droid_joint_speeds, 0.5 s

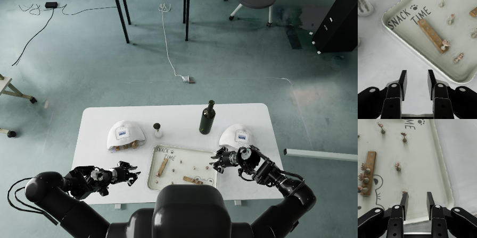R joints 50 -43 19 84 40 -22 -39, 368 -172 94, 18 52 -83, 96 -27 4, 31. L joints -84 55 50 -103 -78 -15 5, 310 228 92, 37 -53 -77, -82 -57 0, 32. Camera 13 0 1235, 47 1 -88, 2 -100 0

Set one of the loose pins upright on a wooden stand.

[0.23, 0.09, -0.42, -0.06, 0.07, 0.04, 0.03, 0.70, 0.00, 0.00, 0.00, 0.00, 0.00, 0.00, 0.00, 0.64]
